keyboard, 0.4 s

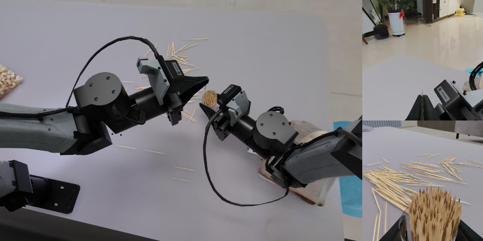R 23 512 248, -69 14 71, 72 0 70, 38. L 4 380 229, 90 7 42, 42 3 -91, 1. Camera 550, -9 93 36, 100 10 0

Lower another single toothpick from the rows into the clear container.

R> a1 x7 L> d21 f17 w16 i1 q1 l3 x1
